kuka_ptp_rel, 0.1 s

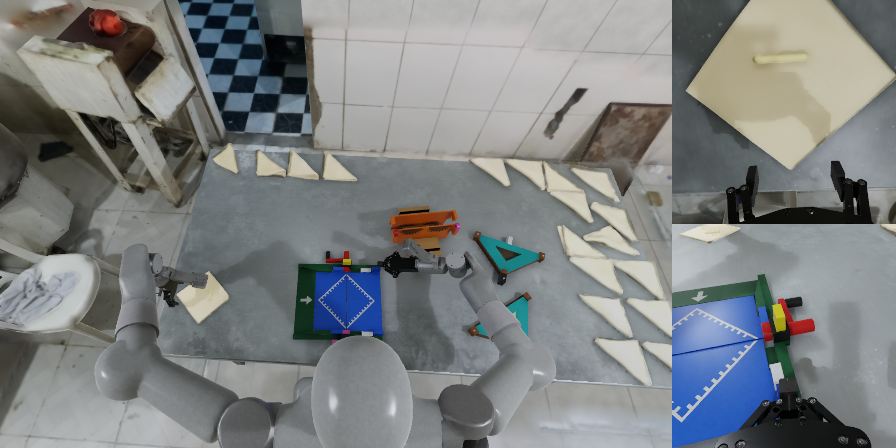R joints 49 49 -67 -68 50 -6 57, 496 -119 65, 19 90 -38, 98 -21 -1, 0. L joints -96 62 125 -47 -16 -22 -69, 409 589 41, 0 1 -100, -100 3 0, 70. Camera 14 45 1227, 49 -1 -87, -1 -100 0

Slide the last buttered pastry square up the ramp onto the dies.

L: GRIP(70.6)
